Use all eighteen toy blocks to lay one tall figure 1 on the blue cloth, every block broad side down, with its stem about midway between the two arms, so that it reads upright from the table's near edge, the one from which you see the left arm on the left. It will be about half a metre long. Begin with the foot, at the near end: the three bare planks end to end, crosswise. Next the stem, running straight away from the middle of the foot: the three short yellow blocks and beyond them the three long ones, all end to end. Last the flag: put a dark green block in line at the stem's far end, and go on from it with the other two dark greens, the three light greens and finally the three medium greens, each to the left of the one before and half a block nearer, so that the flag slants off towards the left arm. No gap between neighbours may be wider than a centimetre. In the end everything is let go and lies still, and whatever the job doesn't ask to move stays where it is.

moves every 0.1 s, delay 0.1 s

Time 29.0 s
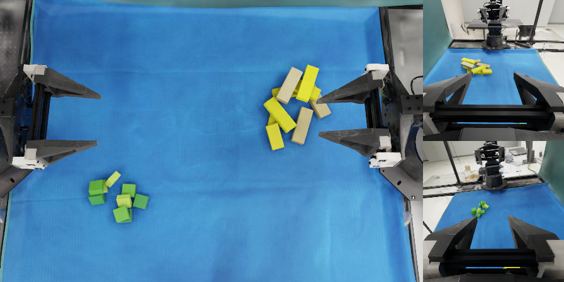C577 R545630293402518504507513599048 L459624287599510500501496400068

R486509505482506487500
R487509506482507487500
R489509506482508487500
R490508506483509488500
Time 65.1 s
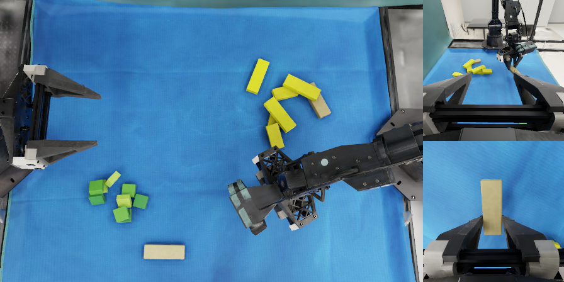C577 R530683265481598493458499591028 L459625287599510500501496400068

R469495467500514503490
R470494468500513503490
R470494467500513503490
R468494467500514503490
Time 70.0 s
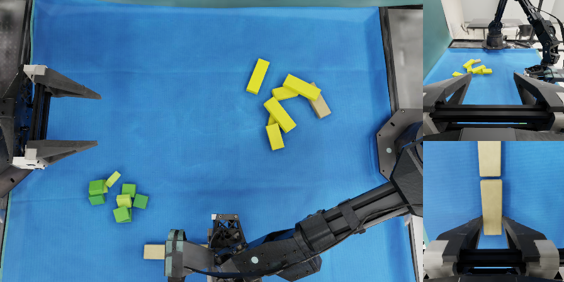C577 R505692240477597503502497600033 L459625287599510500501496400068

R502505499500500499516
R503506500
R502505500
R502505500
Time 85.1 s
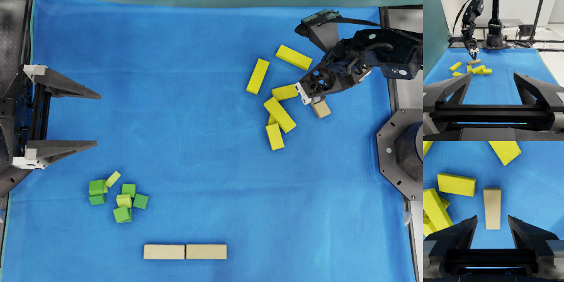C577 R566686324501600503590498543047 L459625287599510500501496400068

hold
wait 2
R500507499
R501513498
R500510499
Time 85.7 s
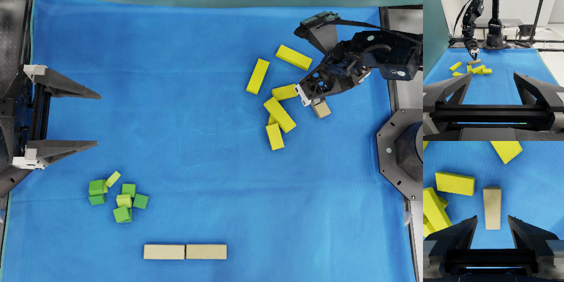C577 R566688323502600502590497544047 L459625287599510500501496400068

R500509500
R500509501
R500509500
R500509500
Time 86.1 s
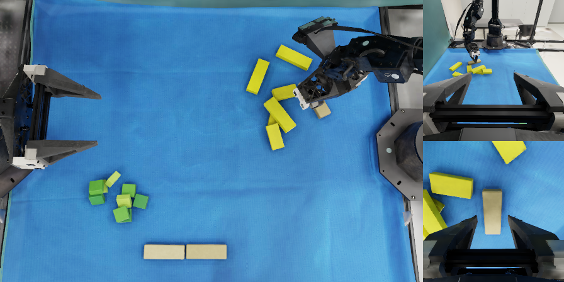C577 R567691323502600502590497544047 L459625287599510500501496400068

R500506500
R499506500
R499507501
R499507501
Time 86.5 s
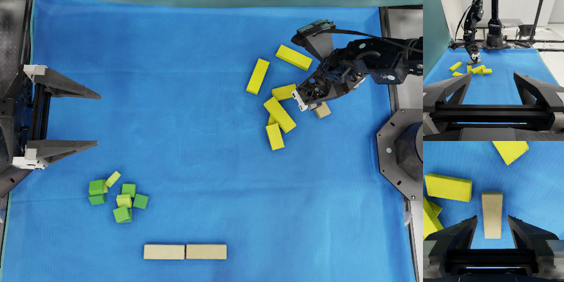C577 R566693323502600502590497544047 L459625287599510500501496400068

R499504501
hold
hold
hold
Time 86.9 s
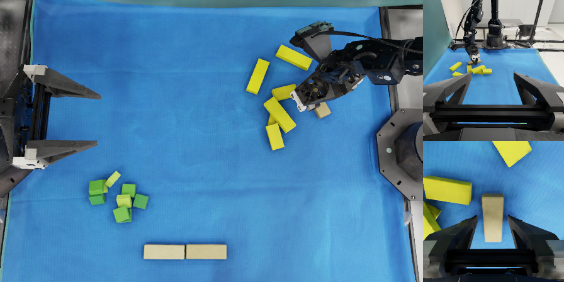C577 R566694323502600502590497544047 L459625287599510500501496400068

R500499500500501500468
R501500500500501500468
R501500500500501500480
R500500500500500500488
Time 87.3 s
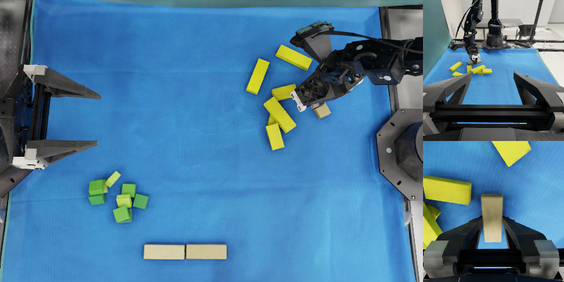C577 R566695323502600502590497543028 L459625287599510500501496400068

R500500500500500500488
R500499500500500500488
R499485500
R500472499
R491464483501493501490
R480462468501485502490
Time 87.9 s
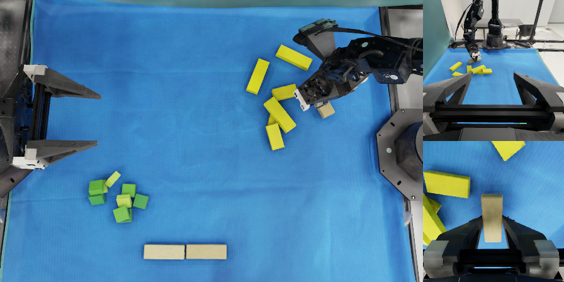C577 R567688321503600502590496544028 L459625287599510500501496400068

R476474459501481502490
R477485459500483501490
R478492462500485501490
R483494474501490501490
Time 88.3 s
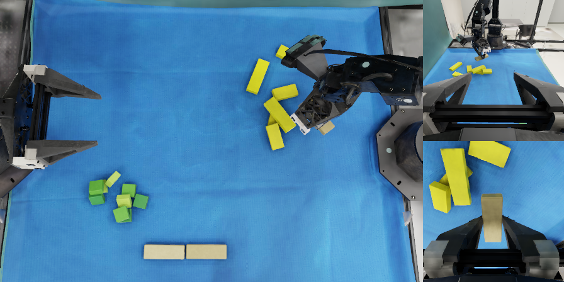C577 R560682307503600502578496562028 L459625287599510500501496400068

R483496473500490501490
R482498470500489501490
R480498463500486501490
R484498471500489501490
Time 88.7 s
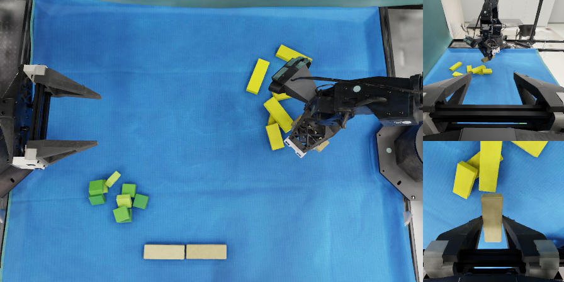C577 R555682297502600503569496572028 L459625287599510500501496400068

R483498472500489501490
R481498469500489501490
R479498462500486501490
R483498470500489501490
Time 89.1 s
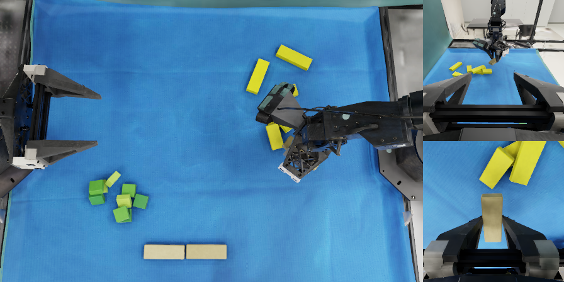C577 R550682286502600503559496581028 L459625287599510500501496400068

R484498471500490501490
R482498468500489501490
R480498461500486501490
R484497470500489501490
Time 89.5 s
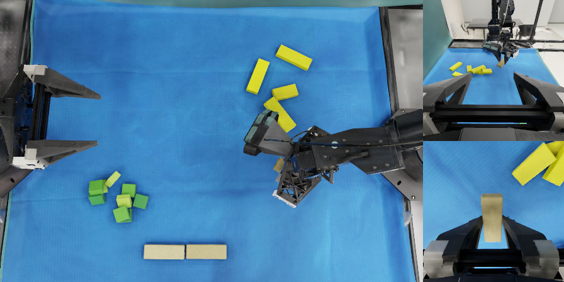C577 R545682276501600503548496588028 L459625287599510500501496400068

R483497470500489501490
R481498468500488501490
R480498461500486501490
R484497469499488502490
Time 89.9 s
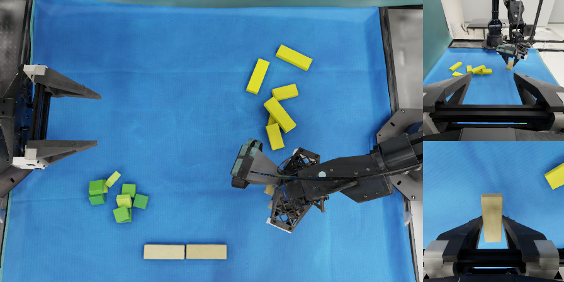C577 R540683265501600504536496593028 L459625287599510500501496400068

R484497470499488502490
R481496466499488502490
R479496460500486501490
R484496468500488501490
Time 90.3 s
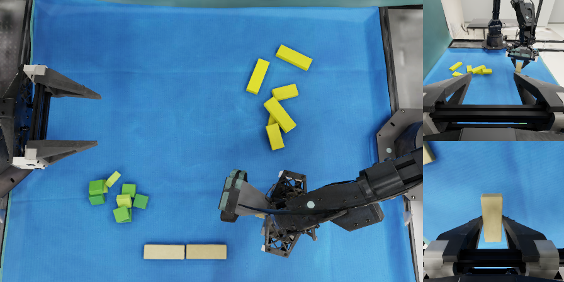C577 R535683255501600504523496597028 L459625287599510500501496400068

R482501471499488502490
R479505472499488502490
R479506471499488502490
R481503472499489502490
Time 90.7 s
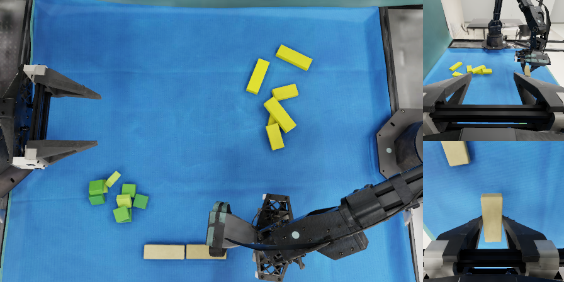C577 R530686246501600504510496599028 L459625287599510500501496400068

R487499481499493502490
R488502488499496502490
R488504493499497502490
R488505493499497502490
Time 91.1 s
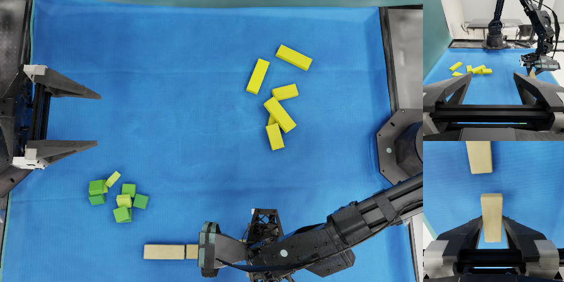C577 R527689242501600504504496600028 L459625287599510500501496400068

R488503493499498502490
R489502494499498502490
R489500495499498502490
R489500495499498503490
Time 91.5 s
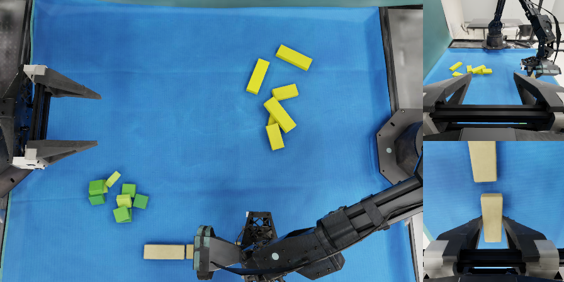C577 R525692241502600504503496600028 L459625287599510500501496400068

R488500496499498503490
R491499496499498503490
R492496497499498502490
R493494497499498502490
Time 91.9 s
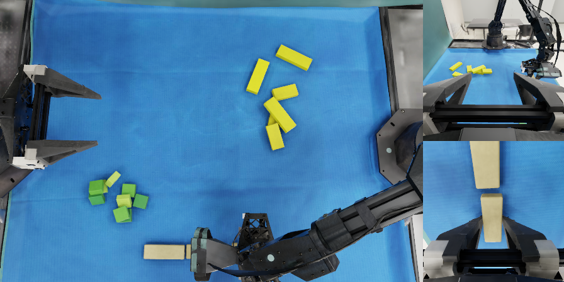C577 R524694240501600504502496600028 L459625287599510500501496400068

R493493497499499502490
R493494497
R493494497
R495495498
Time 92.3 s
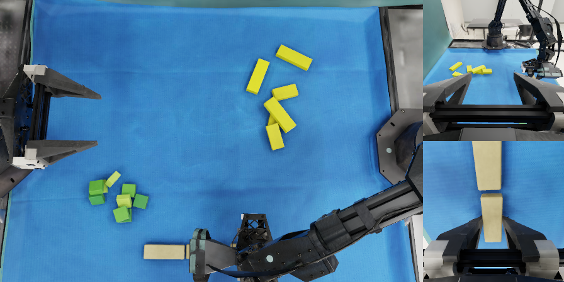C577 R523694240500600504502496600028 L459625287599510500501496400068

R497497500
R498498500
R499498500
R499498500
R499498499
hold
R500501499
R499502499
R500502499500500500522
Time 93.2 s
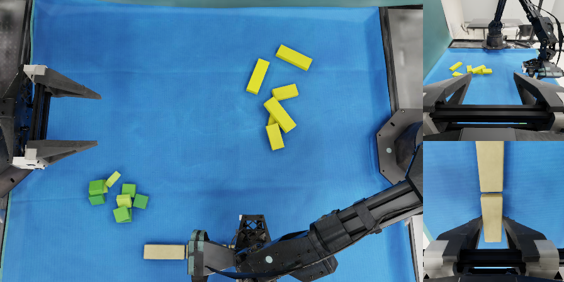C577 R522693239500600503501497600028 L459625287599510500501496400068

R499502500500500500522
R500503500500500500516
R500503500
R501502500
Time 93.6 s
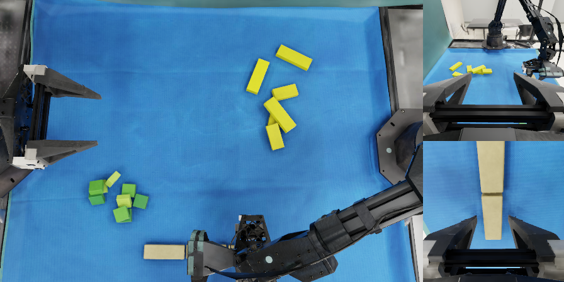C577 R522693239499600503501497600049 L459625287599510500501496400068

R501503500
R501503501
R502489502
R501476503
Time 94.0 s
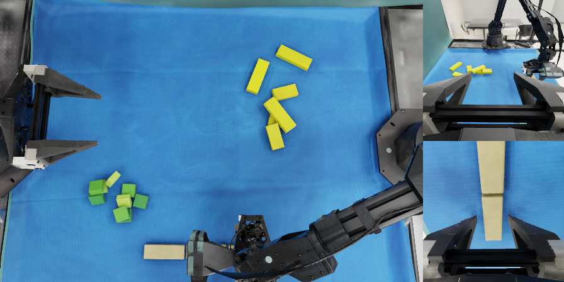C577 R522693239499600503501497600049 L459625287599510500501496400068

R504471516500499500500
R505470527499498501500
R508475536499498501500
R511484540500498501500
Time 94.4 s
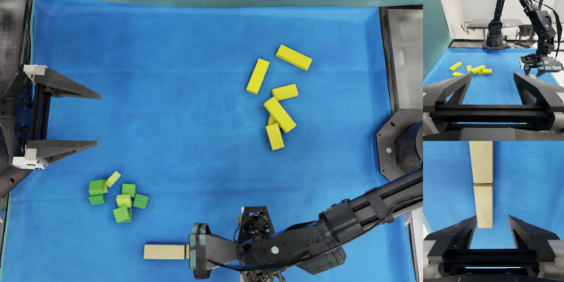C577 R524685246500600503498497600049 L459625287599510500501496400068

R512489540500498501500
R513493541500497500500
R509495529
R509495529500499500500
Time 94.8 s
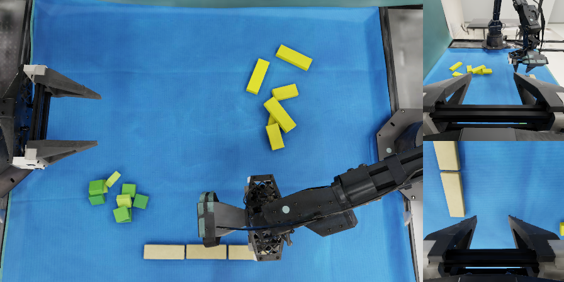C577 R527683260500600503495497600049 L459625287599510500501496400068

R511496532500497501500
R513496539500497501500
R509497530
R509497530500499500500
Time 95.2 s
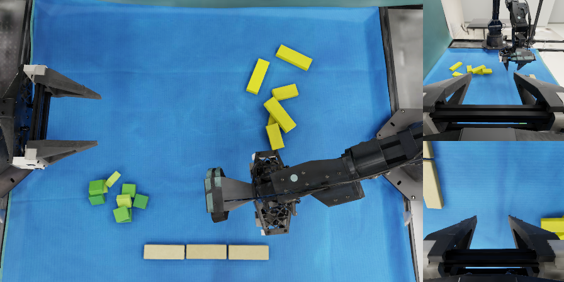C577 R530682271499600503492497600049 L459625287599510500501496400068

R511497532500497500500
R513496539
R510497529500500500500
R510498529500499500500
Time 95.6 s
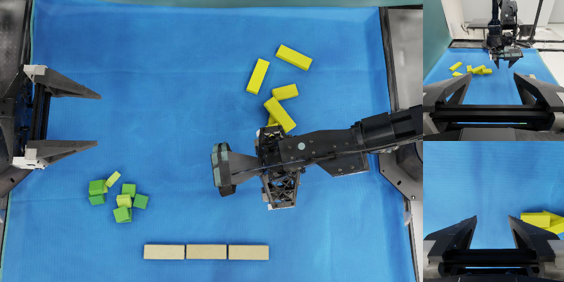C577 R532681282499600503490497599049 L459625287599510500501496400068

R512499531500497500500
R513498539500497500500
R510498529
R510498528500499499500
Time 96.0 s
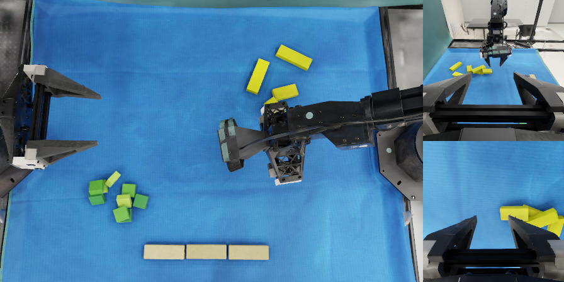C577 R535680293498600502486497599049 L459625287599510500501496400068

R512499531500497499500
R514498538
R512499528
R512499528500499499500
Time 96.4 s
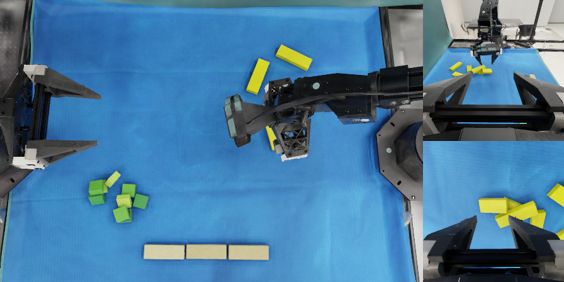C577 R538679305498600502483497599049 L459625287599510500501496400068

R513500530500497499500
R514499538500497499500
R512499528
R511500527499499500500
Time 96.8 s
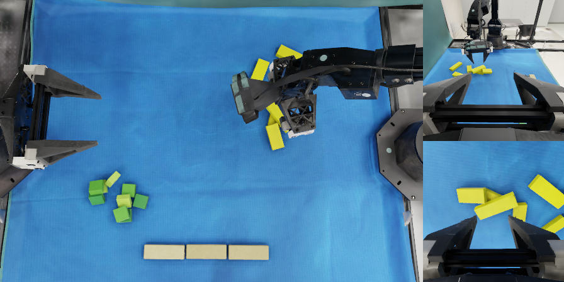C577 R541678316498600503479497598049 L459625287599510500501496400068

R510501526499498500500
R511502529500499500500
R509502526500499500500
R505502516
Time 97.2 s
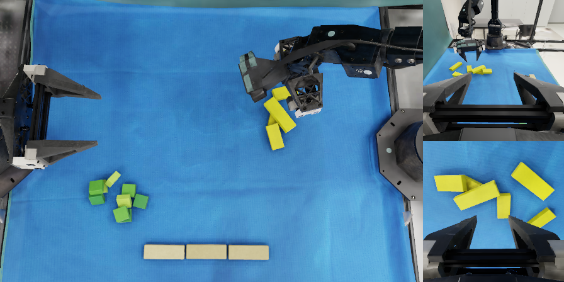C577 R544678325497600502476497597049 L459625287599510500501496400068

R503507509
R501512504
R501514503
R503514502
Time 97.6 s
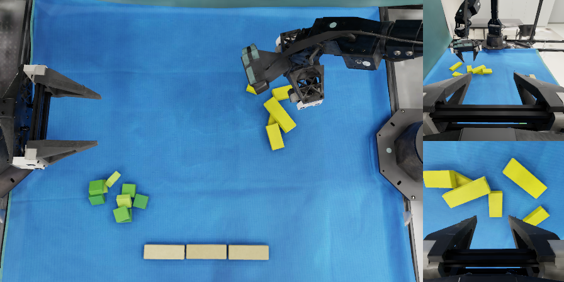C577 R544680327496600503475496597049 L459625287599510500501496400068

R504513501
R505513501
R505513501
R505513500
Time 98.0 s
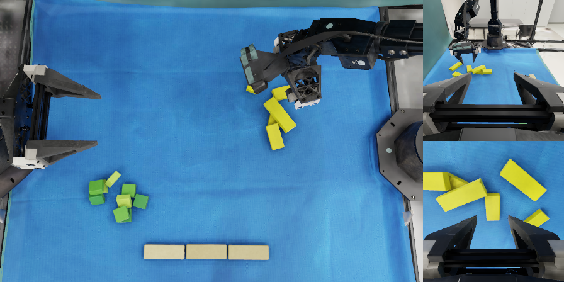C577 R544683329496600503475496597049 L459625287599510500501496400068

R505510499
R505508498
R505506498
R505506498
